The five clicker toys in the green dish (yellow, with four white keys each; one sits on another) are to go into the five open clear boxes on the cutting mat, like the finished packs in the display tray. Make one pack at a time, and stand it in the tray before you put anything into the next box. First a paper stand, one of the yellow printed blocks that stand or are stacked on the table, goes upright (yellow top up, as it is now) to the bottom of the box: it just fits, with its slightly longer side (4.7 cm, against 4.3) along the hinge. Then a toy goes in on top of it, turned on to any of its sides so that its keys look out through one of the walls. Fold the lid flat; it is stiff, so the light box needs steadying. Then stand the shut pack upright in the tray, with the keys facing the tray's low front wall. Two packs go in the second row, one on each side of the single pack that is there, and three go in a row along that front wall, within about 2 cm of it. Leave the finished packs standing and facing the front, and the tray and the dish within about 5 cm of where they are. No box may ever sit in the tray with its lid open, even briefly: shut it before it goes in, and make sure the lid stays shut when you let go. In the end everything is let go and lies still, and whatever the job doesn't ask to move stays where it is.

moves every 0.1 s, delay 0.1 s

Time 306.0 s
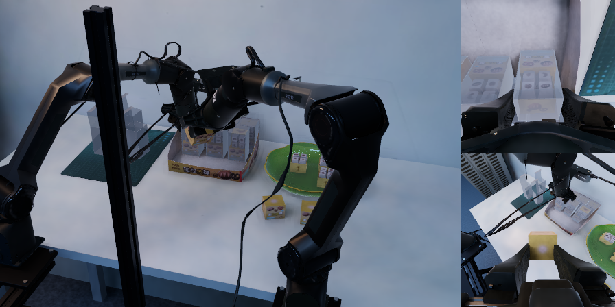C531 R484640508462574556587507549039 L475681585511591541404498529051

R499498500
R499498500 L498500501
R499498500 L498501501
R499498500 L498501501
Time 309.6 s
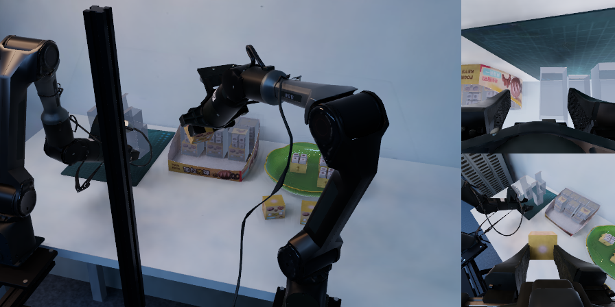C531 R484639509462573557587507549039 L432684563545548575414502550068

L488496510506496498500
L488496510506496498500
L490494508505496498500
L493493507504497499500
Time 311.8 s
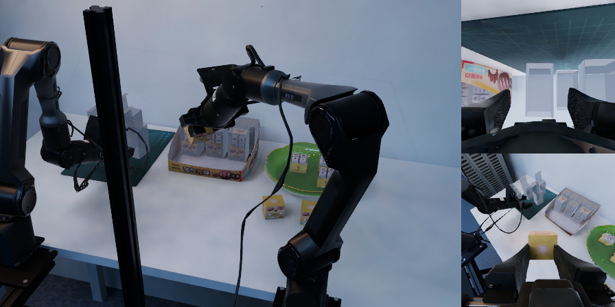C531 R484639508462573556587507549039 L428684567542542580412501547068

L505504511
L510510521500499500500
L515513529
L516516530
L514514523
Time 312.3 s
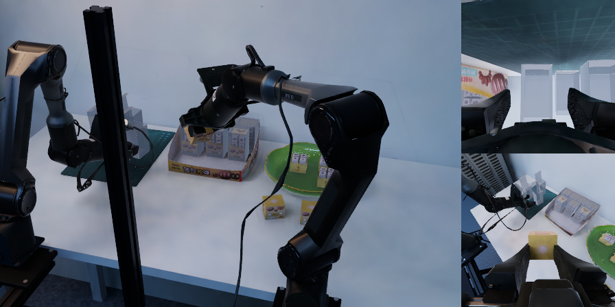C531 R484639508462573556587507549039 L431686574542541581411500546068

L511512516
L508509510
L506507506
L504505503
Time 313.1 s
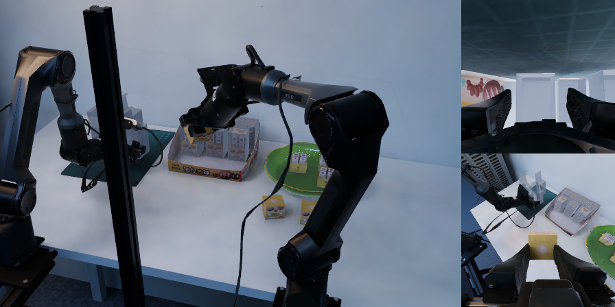C531 R484639508462573556587507549039 L434690580541542581411500546064

L503501500499500500486
L503502499499500500486
L503502499499500500486
L503501500499500500486
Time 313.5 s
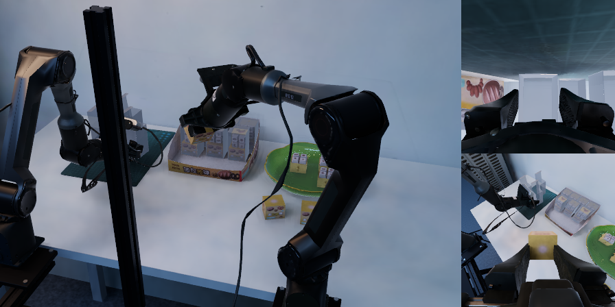C531 R484639508462573556587507549039 L434690580541542581411500545047

L503501500499500500493
L503502499499501500493
L503488499499501500493
L504475498
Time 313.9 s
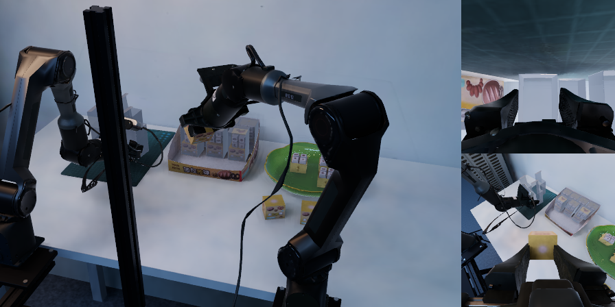C531 R484639508462573556587507549039 L434690580541542581411500545047

L509467490500503503490
L514466482502505506490
L520474472503507510490
L523480468504509512490
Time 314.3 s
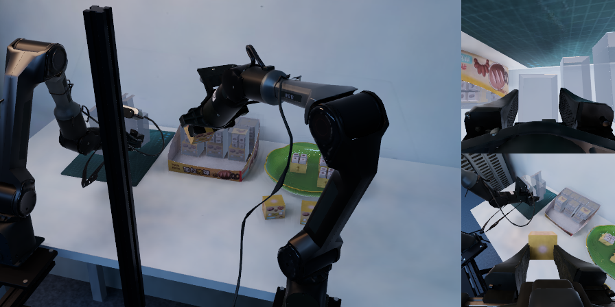C531 R484639508462573556587507549039 L437680578542542581412496548047

L523483466505509512490
L523483466506510512490
L523483465506510512490
L523482465507511511490
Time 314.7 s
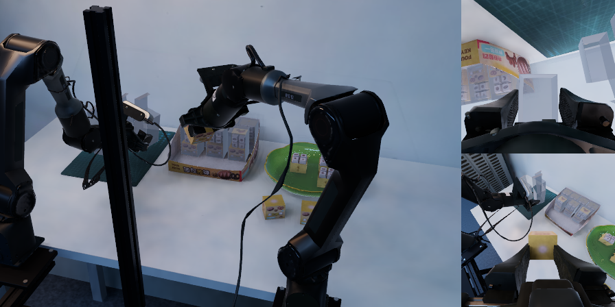C531 R484639508462573556587507549039 L444674567546542579420480557047

L523483465507511511490
L523483465507511510490
L524483465508511509490
L523483465508512509490
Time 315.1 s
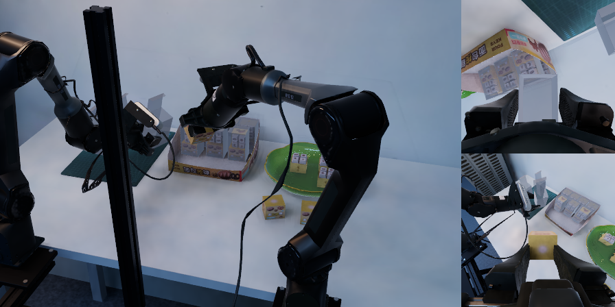C531 R484639508462573556587507549039 L452668556551540576431466564047

L523483465508512508490
L523483465508512508490
L523483465508512507490
L522483465507512507490
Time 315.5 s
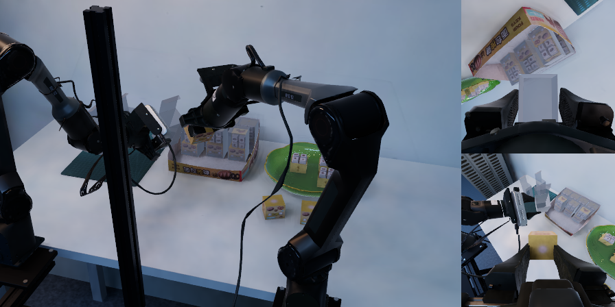C531 R484639508462573556587507549039 L460662545558537572445453569047

L514489476504508505490
L513491478504507504490
L513491479504507503490
L513490478504508503490
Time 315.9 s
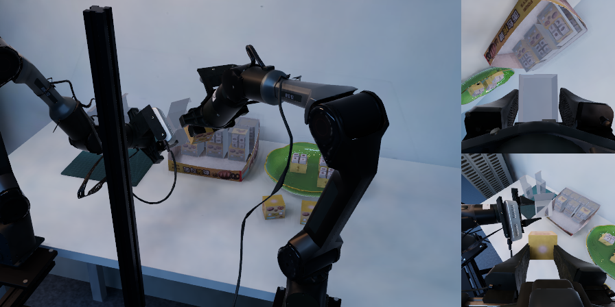C531 R484639508462573556587507549039 L465657537563535569455445570047

L509493483502506502490
L508495485502505502490
L507495487501504501490
L507495488501504501490
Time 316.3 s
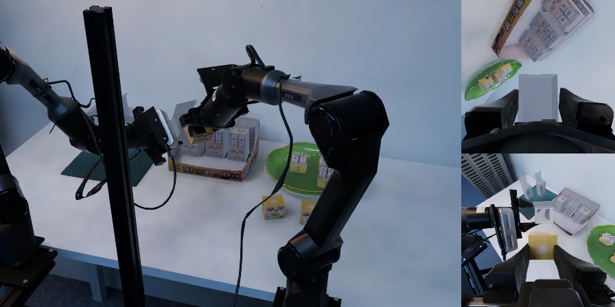C531 R484639508462573556587507549039 L469655533567534566461441570047

L506495489501504501490
L506495489501503501490
L507494490501503500490
L507494490501503500490
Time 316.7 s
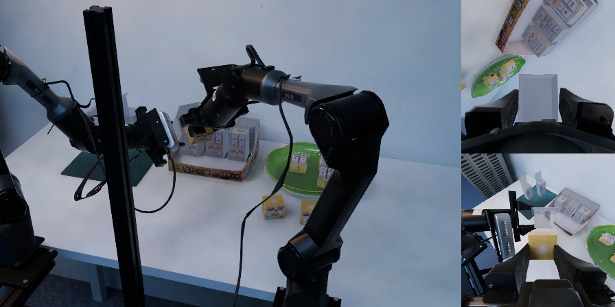C531 R484639508462573556587507549039 L470654530568534564464438570047

L506494492
L504494494
L503495496
L503496497
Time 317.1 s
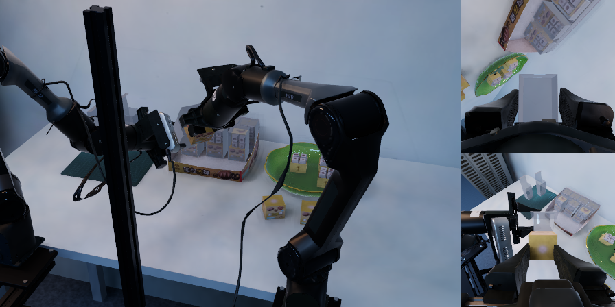C531 R484639508462573556587507549039 L471654528569534564466437570047

L503496497
L503496497
L503496497
L503496497
L503496497
L503497498
L502498499
hold
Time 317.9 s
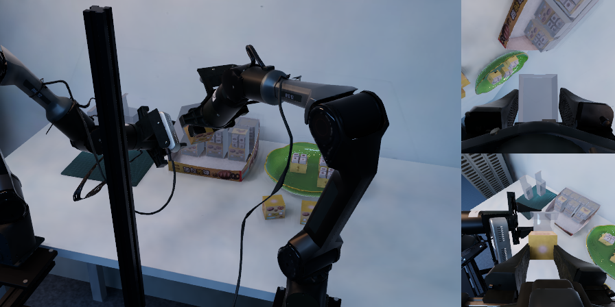C531 R484639508462573556587507549039 L472653528570534563466438570047

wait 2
R499499503
R497498505
R496499506
R496500506
R496500506
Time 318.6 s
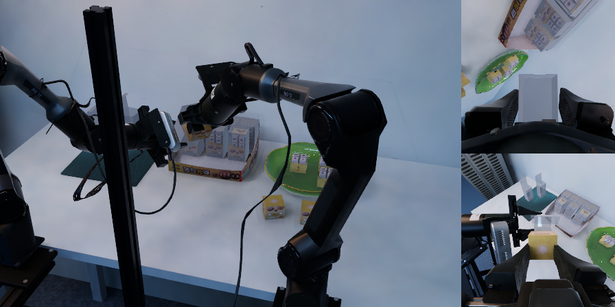C531 R483638510462573557587507549039 L472653528570534563466438571047

R496500505
R496500506499501500490
R496500506
R496500506
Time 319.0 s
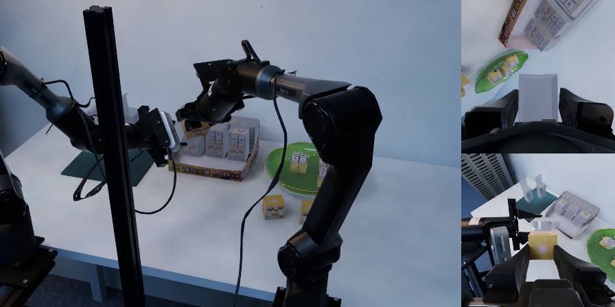C531 R481638512462573557587507549039 L472653528570534563466438571047

R496500506
R496500506498501500490
R497501505
R497502506
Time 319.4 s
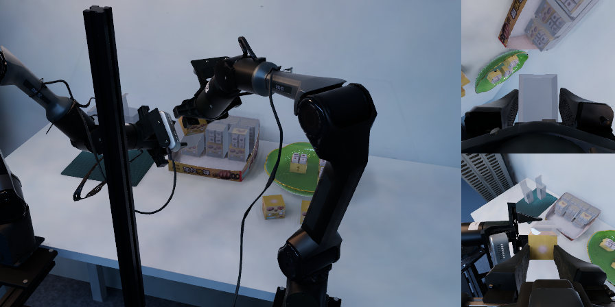C531 R480637514462573557587507549039 L472653528570534563466438571047

R498504507
R498504507
R499503507
R501502509
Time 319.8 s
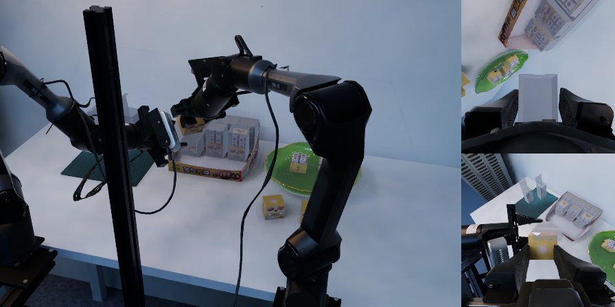C531 R479638516462574555587508549039 L472653528570534563466438571047

R502501509
R502501509
R503500510
R503501509
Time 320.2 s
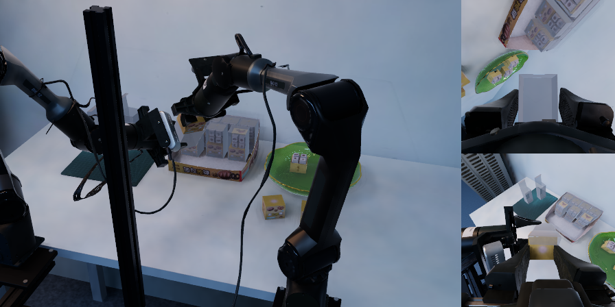C531 R479638518462574555587508549039 L472653528570534563466438571047

R503502510
R502503510
R500504509
R498505507
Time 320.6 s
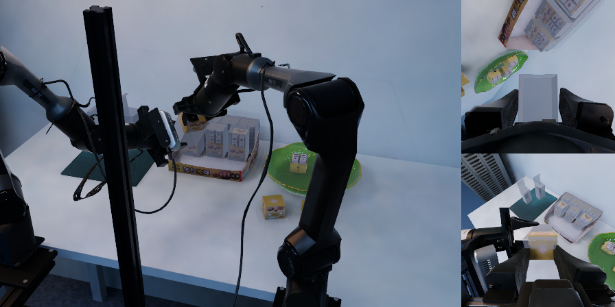C531 R480639520462575555587508549039 L472653528570534563465439571047

R498504506
R497504507
R496505507
R496505507
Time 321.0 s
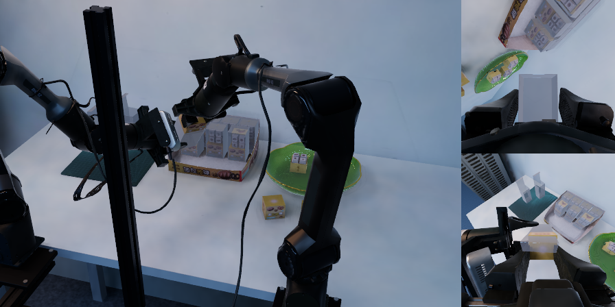C531 R479641521463575554587508549039 L472653528570534563465439571047

R497505507
R497505508
R497506508
R500500500500500500490 L501500498
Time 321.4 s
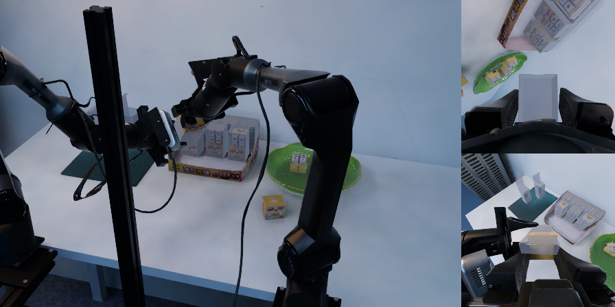C531 R478641522462575555587508549039 L471653528569534564465439571047

R500500500 L502500497
L502499497
L502500497
L502500498
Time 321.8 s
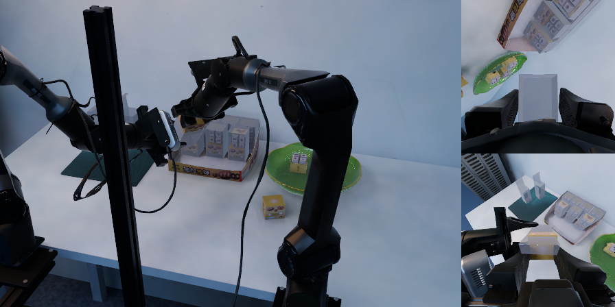C531 R478642522462575554587508549039 L471653528569534564465439571047

L501499498
R500500501501500500514 L501499498
R500500501501500500512 L502500498
R500500501500500500507 L502499498
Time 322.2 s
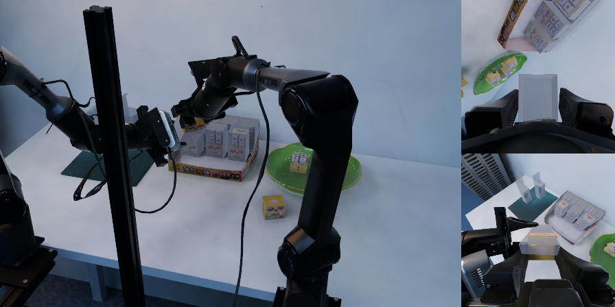C531 R478642522462575554587508549046 L471653528569534564465438571047

hold
hold
hold
R506501489
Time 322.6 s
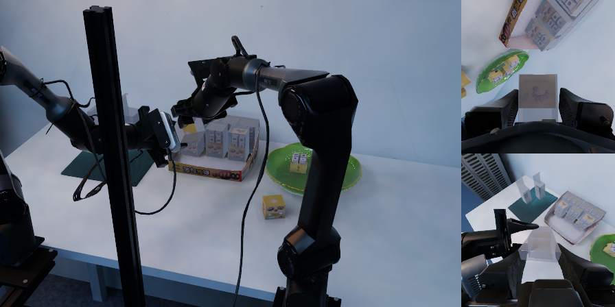C531 R478642522462575554587508549050 L472653527570534563467438571047

R511502477
R518504468500501500512
R522505466500502500512
R529510481498506499506
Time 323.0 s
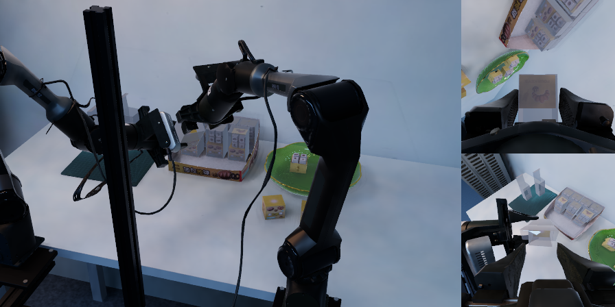C531 R482642515463575554587508549058 L472653527570534563467438571047

R534514495497509497500
R537518507495511496500
R539520511494512496500
R539522512493512496500
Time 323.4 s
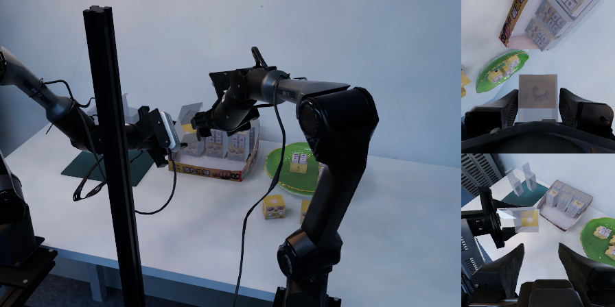C531 R492645514469577555591508541061 L472653527570534563466438571047

R538525512492512495500
R538525512492512495500
R538524512492512496500
R538522513493512496500 L502503498495500496490
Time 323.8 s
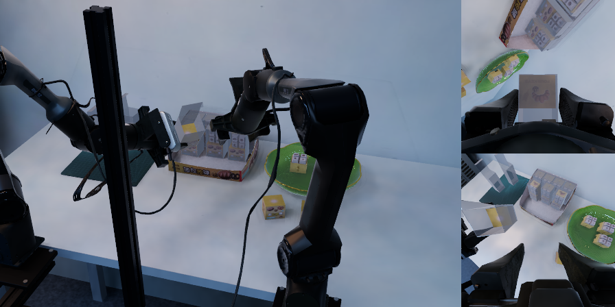C531 R504652519480582553596506527061 L472653527570534563466438571047

R537520514493511497500 L504507495490500491490
R537519515493511497500 L505511493485499488490
R538518515493511497500 L505515492483499488490
R537518514493511498500 L504519492481499489490
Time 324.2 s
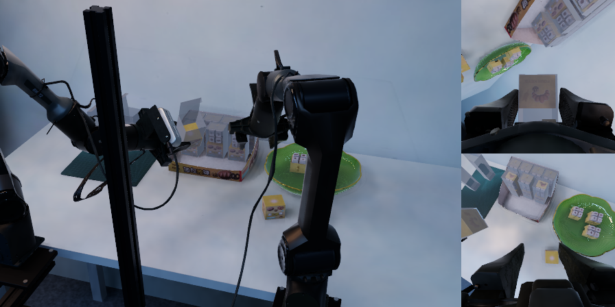C531 R516658524489586549599505514061 L474653526573532560459451577047

R537519513493510498500 L504520492481499489490
R537519513493510498500 L504520492480499489490
R537519513494509498500 L503520492480499489490
R537518513494509498500 L503519492480499489490
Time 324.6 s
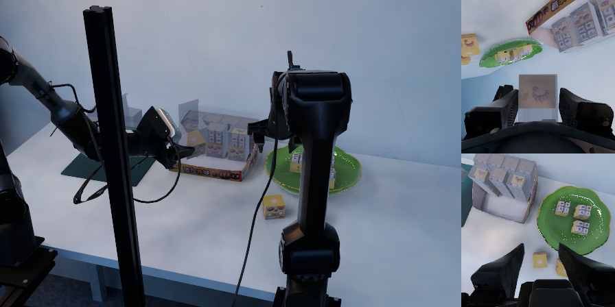C531 R528664530496590544600504502061 L476656523577533554452475584047

R537518513494509498500 L503519492480499490490
R536518513494508498500 L503519492479499491490
R537518513495508499500 L503519491479499491490
R537518513495508499500 L503519491479499491490
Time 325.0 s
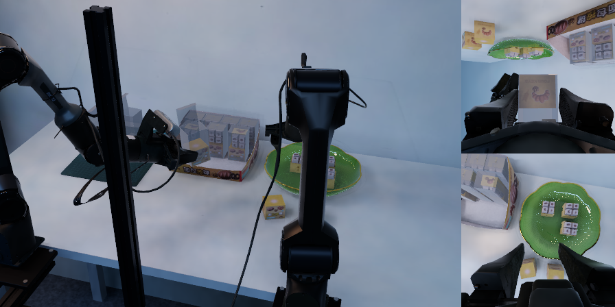C531 R539670535501592539600503491061 L478660521580534548448501585047

R536518512496508499500 L503518492479499492490
R524512507497505499500 L501515494485499495490
R521511505497504499500 L500514494487499496490
R521509506497504499500 L500513495488499497490
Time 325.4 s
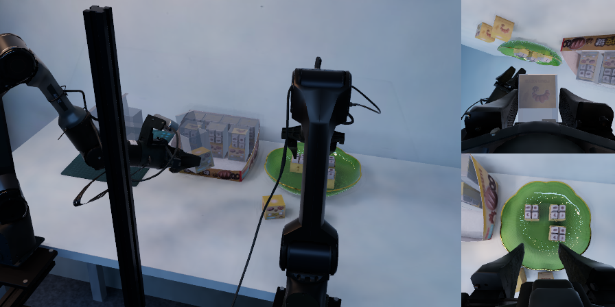C531 R549676540504593536599502483061 L479663519583536543448524582047

R522510506497504499500 L500513495488499497490
R517508503497503499500 L499513496491500498490
R514507501498502499500 L499511497492500499490
R512505501 L499510497493500499490
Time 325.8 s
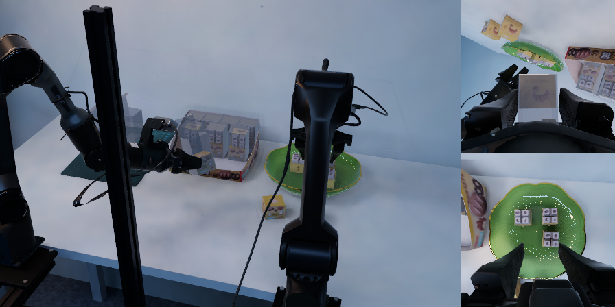C531 R555679542506594534598502479061 L480665518584536540448536577047

R512505501498501499500 L499510497494500500490
R511504502 L499510497495500500490
R510504501498502499500 L499510498495500500490
R510504500 L499509498495500500490
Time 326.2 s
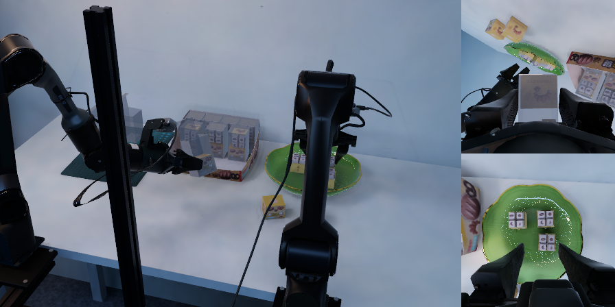C531 R558680544506594533597501478061 L480666517585537538448542574047

R510504499 L498509498495500500490
R508503499 L498508498497500501490
R505502498 L498508499
R503501497 L498508499
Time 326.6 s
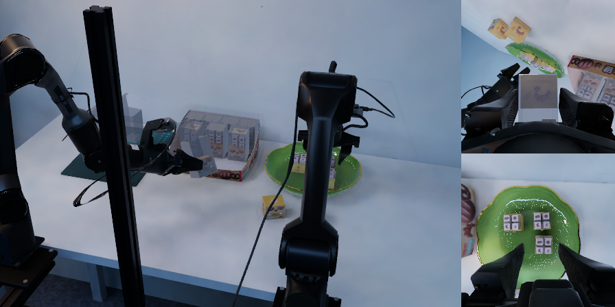C531 R560681545507594533597501477061 L481666517585537537449547572047

R502501497 L498508499
R502501497 L498507499
R502501497 L498507499
R502500497 L498507499
R502500497 L498507499
R502500497 L498507499
R502500497 L498507499
